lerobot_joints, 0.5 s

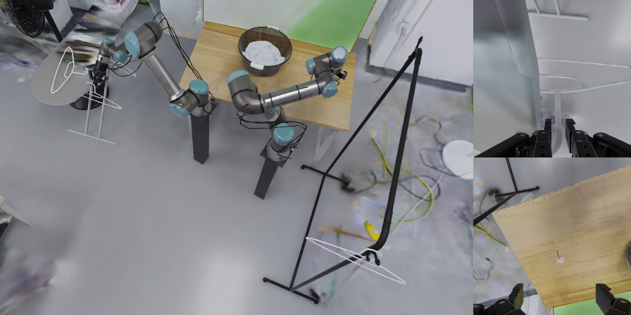R joints 44 -126 112 -95 -71 -42, 372 -355 403, 46 1 -89, 0 100 1, 87. L joints 173 -46 93 -131 -47 -121, -233 970 -20, -68 1 -73, 27 -92 -27, 20. Camera -1050 -474 1805, 43 18 -89, 52 -85 8
{"right_j1.pos": 44.2, "right_j2.pos": -125.9, "right_j3.pos": 111.5, "right_j4.pos": -94.9, "right_j5.pos": -70.5, "right_j6.pos": -41.9, "right_grip.pos": 99, "left_j1.pos": 172.7, "left_j2.pos": -45.8, "left_j3.pos": 92.7, "left_j4.pos": -131.4, "left_j5.pos": -47.4, "left_j6.pos": -121.3, "left_grip.pos": 23}

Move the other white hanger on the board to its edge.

{"right_j1.pos": 44.2, "right_j2.pos": -125.9, "right_j3.pos": 111.5, "right_j4.pos": -94.9, "right_j5.pos": -70.5, "right_j6.pos": -41.9, "right_grip.pos": 99, "left_j1.pos": 171.2, "left_j2.pos": -48.1, "left_j3.pos": 92.7, "left_j4.pos": -127.9, "left_j5.pos": -47.6, "left_j6.pos": -123.3, "left_grip.pos": 23}
